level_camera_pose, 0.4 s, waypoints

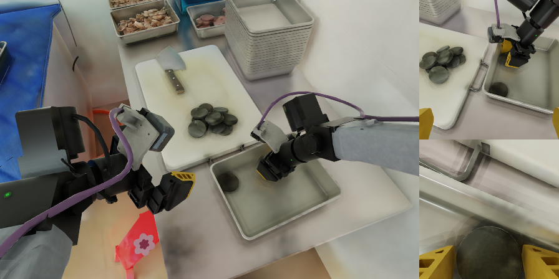R 148 574 337, -33 89 30, 66 -1 75, 50. L -71 375 229, 68 48 55, 64 -2 -77, 93. Camera 593, -1 81 58, 100 1 0
R537644334467589530566499575050 L482594307568548555564498423093

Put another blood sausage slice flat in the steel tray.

R536642336465588533566499575064 L482594307568548555564497423093
